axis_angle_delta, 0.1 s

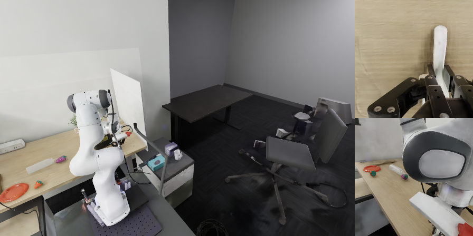R 459 -242 19, 0 0 -100, -1 100 0, 19. Camera -762 91 958, 68 -56 -48, -64 -77 0

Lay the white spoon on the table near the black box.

rotation: -0.19 -0.77 -0.61 0.1; gripper: 3.6
